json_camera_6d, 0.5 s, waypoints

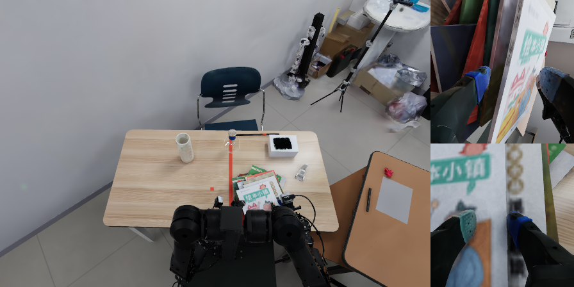R 290 284 1129, -29 -28 92, 95 -19 24, 31. L 128 298 1132, 69 -29 67, 36 -66 -66, 51. Camera 1218, -2 -53 -85
{"right": {"position": [0.290, 0.284, 1.129], "rotation": [-0.102, -0.942, -0.321, 0.952, -0.186, 0.242], "gripper": 0.031}, "left": {"position": [0.128, 0.298, 1.132], "rotation": [-0.628, -0.695, 0.351, 0.362, -0.660, -0.658], "gripper": 0.051}}

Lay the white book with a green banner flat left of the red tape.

{"right": {"position": [0.302, 0.278, 1.119], "rotation": [-0.096, -0.942, -0.322, 0.955, -0.179, 0.238], "gripper": 0.030}, "left": {"position": [0.145, 0.285, 1.129], "rotation": [-0.630, -0.691, 0.355, 0.334, -0.653, -0.680], "gripper": 0.036}}
